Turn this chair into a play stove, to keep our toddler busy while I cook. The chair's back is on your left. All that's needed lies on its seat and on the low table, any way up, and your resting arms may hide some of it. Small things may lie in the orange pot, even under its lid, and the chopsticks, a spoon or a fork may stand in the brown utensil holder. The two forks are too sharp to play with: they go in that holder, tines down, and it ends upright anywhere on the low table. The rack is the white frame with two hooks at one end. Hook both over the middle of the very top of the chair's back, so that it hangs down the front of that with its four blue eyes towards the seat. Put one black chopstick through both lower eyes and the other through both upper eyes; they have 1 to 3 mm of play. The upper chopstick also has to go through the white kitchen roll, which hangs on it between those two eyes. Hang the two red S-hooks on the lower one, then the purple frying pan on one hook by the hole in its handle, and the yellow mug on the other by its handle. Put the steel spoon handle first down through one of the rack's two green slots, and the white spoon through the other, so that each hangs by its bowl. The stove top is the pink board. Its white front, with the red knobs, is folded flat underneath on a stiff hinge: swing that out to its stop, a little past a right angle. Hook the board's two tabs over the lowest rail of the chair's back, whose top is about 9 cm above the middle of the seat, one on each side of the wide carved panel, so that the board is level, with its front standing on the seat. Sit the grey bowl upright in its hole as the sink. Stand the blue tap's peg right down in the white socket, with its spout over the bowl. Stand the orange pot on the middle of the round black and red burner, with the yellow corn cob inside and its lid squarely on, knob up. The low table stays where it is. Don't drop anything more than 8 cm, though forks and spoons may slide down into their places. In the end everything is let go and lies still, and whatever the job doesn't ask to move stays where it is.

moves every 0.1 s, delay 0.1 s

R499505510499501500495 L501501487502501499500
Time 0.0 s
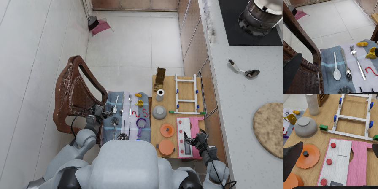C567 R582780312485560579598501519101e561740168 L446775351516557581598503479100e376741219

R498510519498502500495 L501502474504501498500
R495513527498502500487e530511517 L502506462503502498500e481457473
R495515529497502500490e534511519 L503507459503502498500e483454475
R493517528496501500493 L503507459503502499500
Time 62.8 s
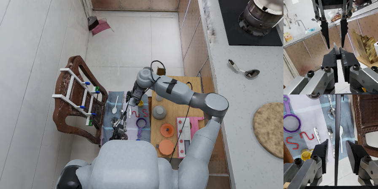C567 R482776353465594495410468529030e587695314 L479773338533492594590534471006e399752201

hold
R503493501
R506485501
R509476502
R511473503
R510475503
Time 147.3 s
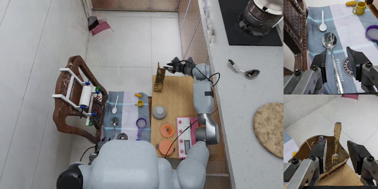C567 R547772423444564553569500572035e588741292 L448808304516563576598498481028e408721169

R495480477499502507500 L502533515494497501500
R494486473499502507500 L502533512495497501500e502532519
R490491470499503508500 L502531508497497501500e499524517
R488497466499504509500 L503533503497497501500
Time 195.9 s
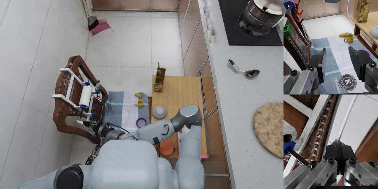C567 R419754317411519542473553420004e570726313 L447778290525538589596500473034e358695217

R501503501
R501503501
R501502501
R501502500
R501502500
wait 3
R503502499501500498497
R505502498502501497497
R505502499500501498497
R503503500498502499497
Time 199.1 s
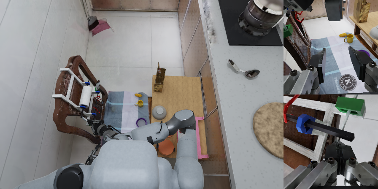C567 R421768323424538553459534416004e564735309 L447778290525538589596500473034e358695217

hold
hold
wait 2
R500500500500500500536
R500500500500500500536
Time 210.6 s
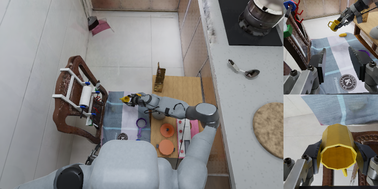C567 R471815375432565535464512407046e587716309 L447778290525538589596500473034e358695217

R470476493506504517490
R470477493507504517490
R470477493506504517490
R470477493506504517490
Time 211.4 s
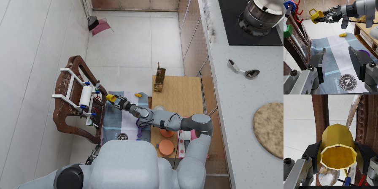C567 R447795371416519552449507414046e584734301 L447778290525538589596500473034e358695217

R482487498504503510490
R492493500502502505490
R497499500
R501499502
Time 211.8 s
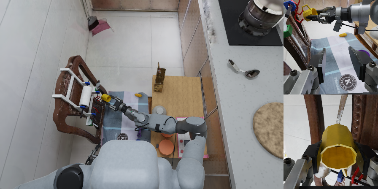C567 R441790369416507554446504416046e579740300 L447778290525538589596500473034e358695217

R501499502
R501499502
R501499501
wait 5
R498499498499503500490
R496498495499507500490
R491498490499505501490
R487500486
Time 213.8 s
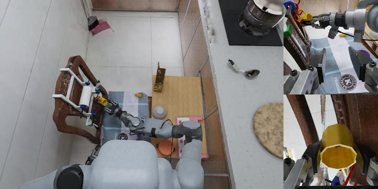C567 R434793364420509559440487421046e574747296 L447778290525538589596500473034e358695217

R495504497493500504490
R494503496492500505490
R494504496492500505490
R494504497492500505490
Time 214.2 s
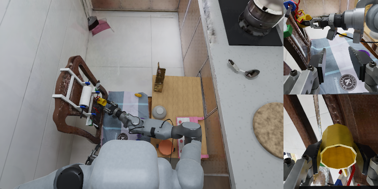C567 R433794363420511558441476423046e574748295 L447778290525538589596500473034e358695217

R496503498495500503490
R498501499
hold
R499501499
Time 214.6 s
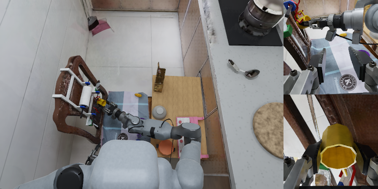C567 R432795363419512558442470425046e573749294 L447778290525538589596500473034e358695217

R499501499
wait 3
R499500500500500500528
R499500500500500500528
R500500500500500500525
R501500500500500500509
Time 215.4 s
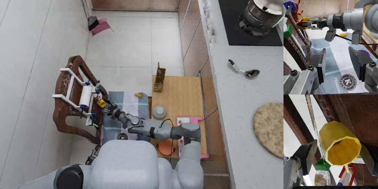C567 R431795363419512558442469425067e573749294 L447778290525538589596500473034e358695217

hold
hold
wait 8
R509499493
R517497487
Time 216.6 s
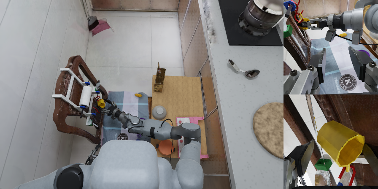C567 R432795362419511558442469425072e574749293 L447778290525538589596500473034e358695217

R526500481498501499500
R527502477496501498500
R520502481497501498500
R517507485493504496500
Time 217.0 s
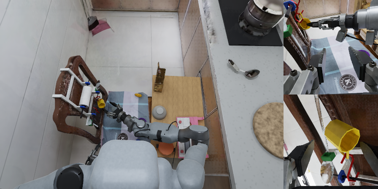C567 R442795357421515559440468427072e583747290 L447778290525538589596500473034e358695217

R519515486487507492500
R521517485485508491495
R520513486486507492495
R521514486486508492493e508501491
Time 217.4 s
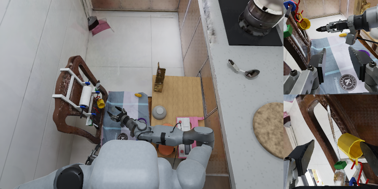C567 R451802352430534562429464439070e589746287 L447778290525538589596500473034e358695217

R522515487486508492495e506503491
R521515486486508492494
R522515488487508492500
R522515488486508492494
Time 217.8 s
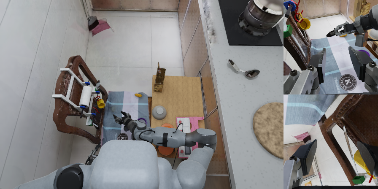C567 R461810347443556560418463456063e591746285 L447778290525538589596500473034e358695217

R523516488486509491500
R522515489486509491494
R519515487486508492500
R521515489487508492494
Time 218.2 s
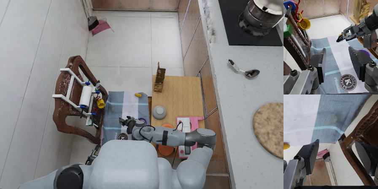C567 R471817342459574553409468475057e590747285 L447778290525538589596500473034e358695217

R521516489487508492500
R522517489486508491494
R523518490486509491500
R523517492486509491494e488506503
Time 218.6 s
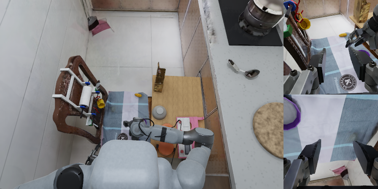C567 R481825336475588540403476492051e587748286 L447778290525538589596500473034e358695217

R524518492486509491500
R523518491486509491494
R522518490487508491500
R514511496492505494500e494492513
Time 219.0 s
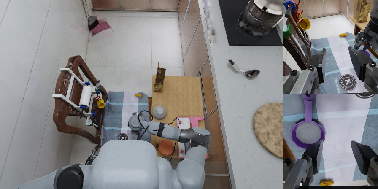C567 R490832331491597523401489508045e583749288 L447778290525538589596500473034e358695217

R512509498494504495500e496488516
R513509498494504495500
R513509496493504495500
R511508496494503496500e496489513
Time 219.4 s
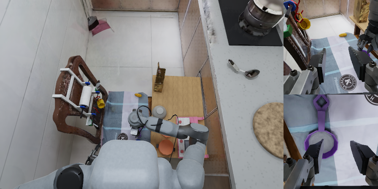C567 R495836329499599513401497515044e581747292 L447778290525538589596500473034e358695217

R507505500497502497500e497485517
R507504502498501497495
R505504499497501497495
R505504498497502497500e497488512
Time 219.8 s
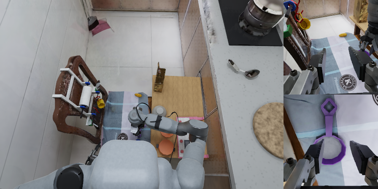C567 R498838328503600507402502518041e580743297 L447778290525538589596500473034e358695217

R505504498498502498500e497484515
R507503501498501497500
R506504500498501497500
R503502501
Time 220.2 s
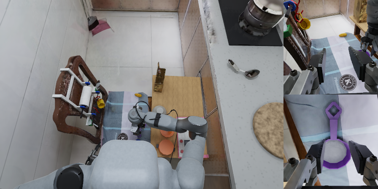C567 R500839327506600503402505520039e579739300 L447778290525538589596500473034e358695217

R502501500e500492506
Re500492506
R501500502
hold
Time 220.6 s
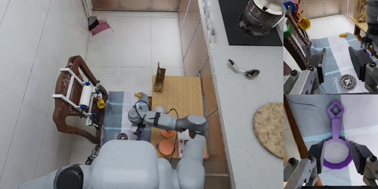C567 R501839327507600502402506521039e578738302 L447778290525538589596500473034e358695217

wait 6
R501512500501499500500
R501522500502499499500
R503518497
R502515497e495496506
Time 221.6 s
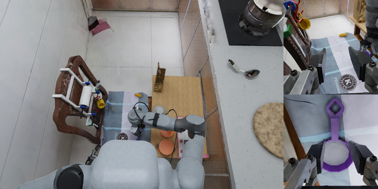C567 R501844327507600504402506520039e577739302 L447778290525538589596500473034e358695217

R501515501e495494507
R504516502501499499500
R503513501
R502509499
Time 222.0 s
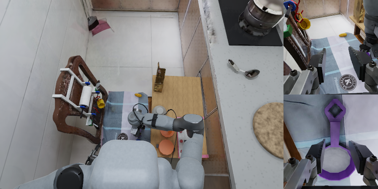C567 R501850327507600505402506520039e575738303 L447778290525538589596500473034e358695217

R501508499
R501507500e496497504
R501507499e496497504
R502506501
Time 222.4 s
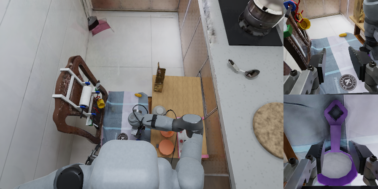C567 R501853327507600505402506520039e574739303 L447778290525538589596500473034e358695217

R501506501
R501506500
R501504499500499499461
R501502499500499499461
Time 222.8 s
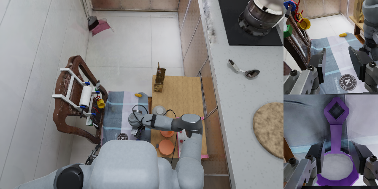C567 R501855327508600505402507520034e573739303 L447778290525538589596500473034e358695217

R500501500500500500472
R501500500500500500486
R501500500500500500486
R501500500500500500487
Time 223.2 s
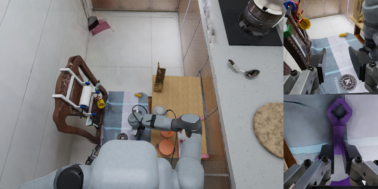C567 R501855327508600505402507519014e573738304 L447778290525538589596500473034e358695217

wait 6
R500489499
R500478499
R493467502499504503490
R488462503498507506490
R484468505498511509490
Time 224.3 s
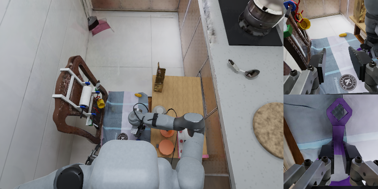C567 R501846326506600503403505523014e576736304 L447778290525538589596500473034e358695217

R481476505497514511490
R480482503496515511490e510494498
R480483503495515511490e509495498
R481482505496515511490
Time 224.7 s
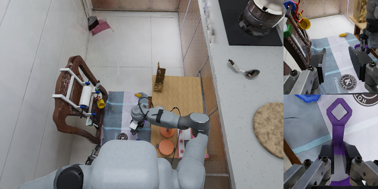C567 R493837327492600497409494541014e581734303 L447778290525538589596500473034e358695217

R481482505496516511490
R480482502495515511490
R479482502496515511490
R480482503496515512490
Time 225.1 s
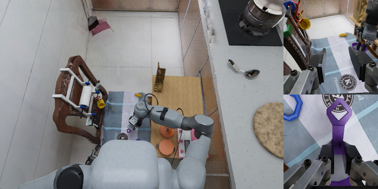C567 R486830329476597495422484561014e585735299 L447778290525538589596500473034e358695217

R480483501495515512490
R481483503495515511490
R480482502496515511490
R480482502496515511490
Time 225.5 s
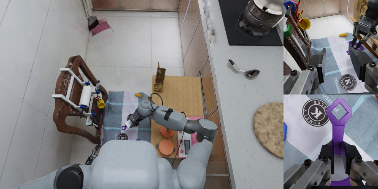C567 R478823330459591495441478577014e589739294 L447778290525538589596500473034e358695217

R480482501495515512490
R480481502495515512490
R481482502495515511490
R480482502496515511490
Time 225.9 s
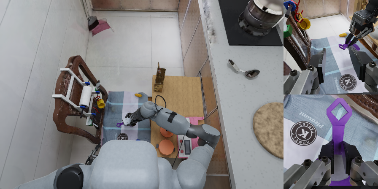C567 R471816331445583500463476590014e592744287 L447778290525538589596500473034e358695217

R480482501496515511490e499520476
R481482500495515511490e497521474
R479481501495515512490
R478481501495514512490
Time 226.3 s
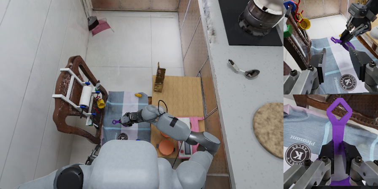C567 R464810333434575509487478597014e592751278 L447778290525538589596500473034e358695217

R479481500495514512490
R479481501495515512490
R479481501495515512490
R479481500495515512490
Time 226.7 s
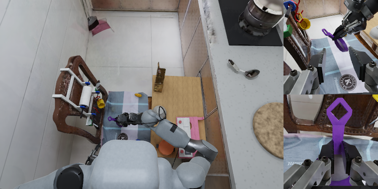C567 R457803334426564519511484598014e589758268 L447778290525538589596500473034e358695217

R479481500495515512490
R479480500495515512490
R479480500495515512490
R483484500496512510490
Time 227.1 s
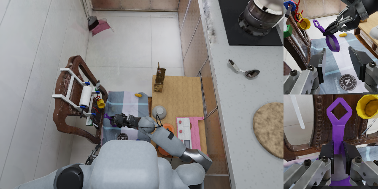C567 R449796335422554532535494594014e582766257 L447778290525538589596500473034e358695217

R486488499497509508490
R493493500498505504490
R496496498e500500501
R499497501e503498505
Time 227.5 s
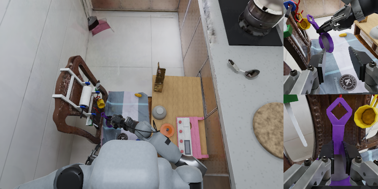C567 R445792335422549539545501589014e576770249 L447778290525538589596500473034e358695217

R498498500
R498498499
R498499499
R498498500
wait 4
R495500500497497500490
R492500501494495499490
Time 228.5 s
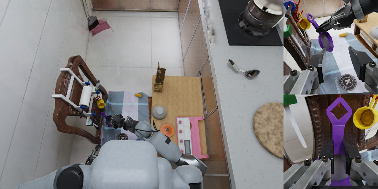C567 R445792335421549538544502590014e577769251 L447778290525538589596500473034e358695217

R491500506495496498490
R490500507496497498490e496495527
R490502506498498500490e500494521
R491505508501499502490
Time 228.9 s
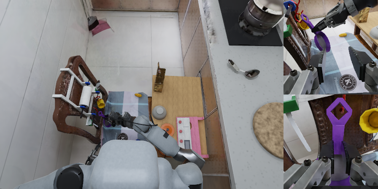C567 R441791336420552530539507592015e574768259 L447778290525538589596500473034e358695217

R492509506502500504490
R492510505502500505490
R493511503503500507490e504499499
R493510503504500509490e504499498
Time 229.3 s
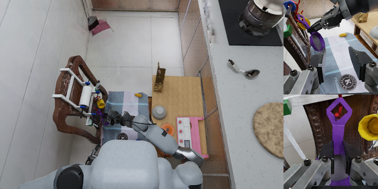C567 R437793339417545532539507592015e574768260 L447778290525538589596500473034e358695217

R495513503505500510490
R496511504505500510490
R498512501502500505490
R497508501502500505490
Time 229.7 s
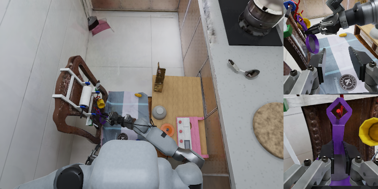C567 R435795341411531534538506592015e574768259 L447778290525538589596500473034e358695217

R495504501504500507490
R496508501503500508490
R496508501503500508490
R496508502504500508490
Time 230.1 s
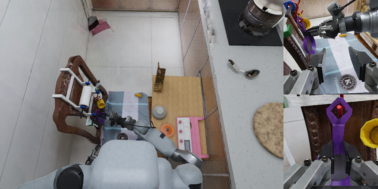C567 R433795341408519536537505593014e572770257 L447778290525538589596500473034e358695217

R498507501502500504490
R500507501
R500502500e502498504
Re502498504
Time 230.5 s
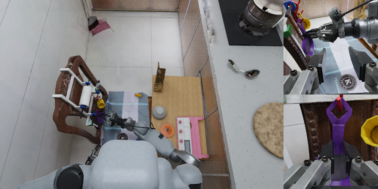C567 R432797342408513536537504593014e570770257 L447778290525538589596500473034e358695217

hold
hold
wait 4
R500500500500500500518
R500500500500500500518
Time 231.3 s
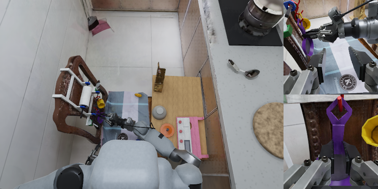C567 R432797342408513536537504593015e570770257 L447778290525538589596500473034e358695217

R500500500500500500515
R500500500500500500505
hold
hold
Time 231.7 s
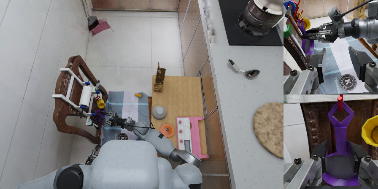C567 R432797342408513536537504593030e570770257 L447778290525538589596500473034e358695217

hold
hold
hold
hold
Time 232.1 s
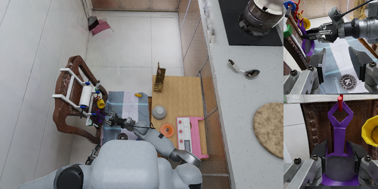C567 R432797342408513536537504593031e570770257 L447778290525538589596500473034e358695217

hold
hold
hold
R510499496
R520498492
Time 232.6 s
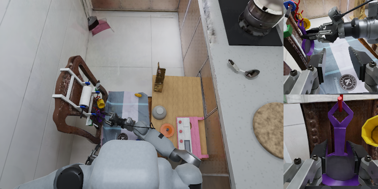C567 R432797342408513536537504593031e571770257 L447778290525538589596500473034e358695217

R530496488500499499500
R533493487500498498500
R526492491
R526492493501496495506
